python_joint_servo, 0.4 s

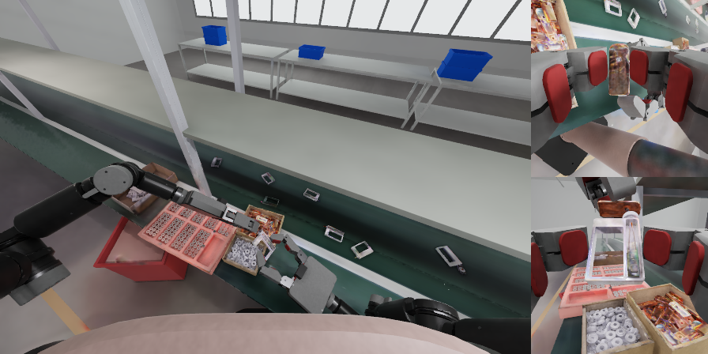R joints -86 100 -157 -6 -165 -95 -1, 348 2 236, 60 78 16, 80 -60 -3, 33. L joints -127 -70 143 -95 -74 63 -20, 390 39 281, -3 -77 -64, -49 -55 68, 22. Torso joints 204. Base. Camera 80 2 879, 69 -1 -73, 0 -100 1
right.servo_j([-1.496, 1.742, -2.744, -0.107, -2.883, -1.656, -0.012])
right.gripper.move(0.033)
left.servo_j([-2.213, -1.225, 2.503, -1.653, -1.297, 1.100, -0.343])
left.gripper.move(0.022)
torso.move(0.204)
base.move(0.000, 0.000, 0.000)

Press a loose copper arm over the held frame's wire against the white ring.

right.gripper.move(0.024)
left.servo_j([-2.211, -1.228, 2.509, -1.656, -1.288, 1.095, -0.350])
left.gripper.move(0.021)
base.move(0.000, 0.000, 0.001)
